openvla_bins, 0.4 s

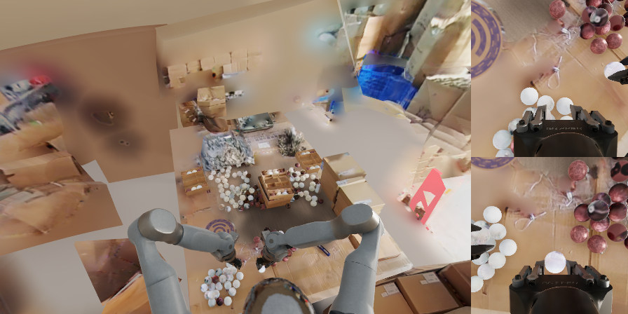R 136 575 1158, -12 71 69, 95 -11 28, 36. L 3 565 1157, 21 67 71, 84 26 -48, 41. Camera 1310, -2 -71 -71

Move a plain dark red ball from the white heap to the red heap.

114 136 120 129 125 130 62 113 131 124 128 122 130 103
